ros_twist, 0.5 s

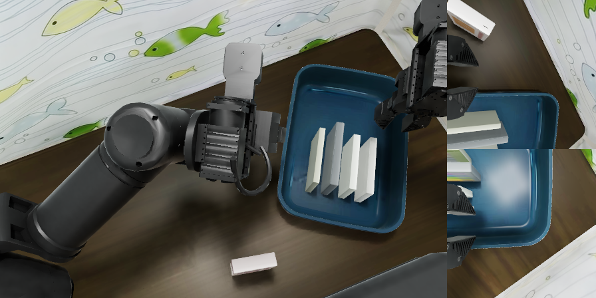R 314 -358 129, 5 -17 -98, -55 -83 12, 31. L 377 -103 160, 26 -33 -91, -53 -84 15, 30. Camera 159 55 766, 33 -13 -94, -36 -93 0

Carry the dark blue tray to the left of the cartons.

right_twist: {linear: {x: -0.052, y: -0.039, z: -0.015}, angular: {x: 0.25, y: -0.15, z: -0.02}}
right_gripper: {position: 0.031}
left_twist: {linear: {x: -0.026, y: -0.063, z: -0.055}, angular: {x: 0.06, y: 0.12, z: -0.04}}
left_gripper: {position: 0.030}
